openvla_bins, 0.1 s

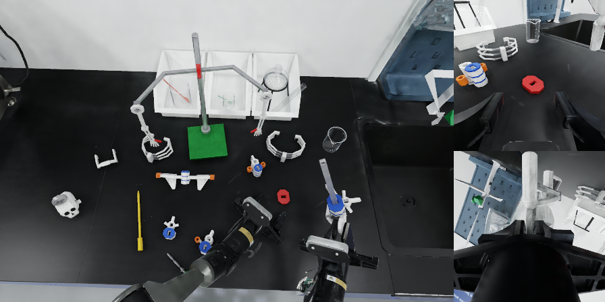R 266 178 686, 42 -69 59, -85 -7 52, 8. L 125 156 832, 63 -45 64, 74 60 -31, 66. Camera 839, 0 -47 -88

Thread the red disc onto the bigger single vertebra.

128 128 128 128 128 128 0 129 128 130 128 128 128 170
